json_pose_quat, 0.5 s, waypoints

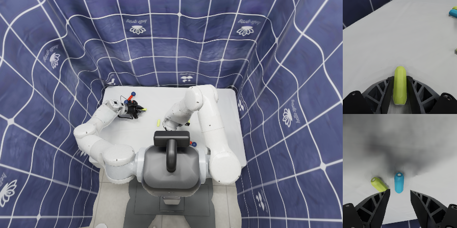R 413 -59 53, 46 -23 -86, 45 89 1, 32. L 493 220 12, 32 -67 -67, -90 -43 0, 18. Camera -177 -8 1230, 47 2 -88, 3 -100 0
{"right": {"position": [0.413, -0.059, 0.053], "rotation": [0.259, 0.227, 0.937, -0.058], "gripper": 0.032}, "left": {"position": [0.493, 0.220, 0.012], "rotation": [0.218, 0.773, -0.486, 0.343], "gripper": 0.018}}

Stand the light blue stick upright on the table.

{"right": {"position": [0.427, -0.067, 0.021], "rotation": [0.261, 0.225, 0.937, -0.062]}, "left": {"position": [0.496, 0.213, 0.042], "rotation": [0.182, 0.746, -0.548, 0.332], "gripper": 0.004}}
